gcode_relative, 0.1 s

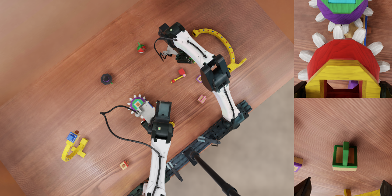R 377 -298 71, -38 -33 -87, 66 -75 -1, 65. L 247 42 174, 25 2 -97, 9 -100 0, 56. Camera 253 65 1273, 7 -6 -100, -61 -79 0

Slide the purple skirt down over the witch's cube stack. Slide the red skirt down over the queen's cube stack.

T1 G91 G1 X-0.3 Y0.0 Z-1.1 A0.0 B0.2 C-0.1 S64.0
T2 G91 G1 X0.0 Y-0.2 Z-2.8 A0.0 B0.0 C0.0 S15.6
